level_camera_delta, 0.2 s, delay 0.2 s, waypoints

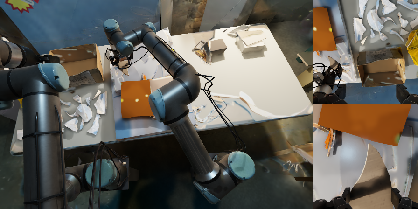R -231 909 681, 2 100 -2, -92 1 -40, 72. L -442 545 418, -2 87 49, -100 1 -5, 88. Camera 1023, -1 92 40, 100 2 0

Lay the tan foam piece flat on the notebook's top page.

R545497473499500500487 L499500501500500500501
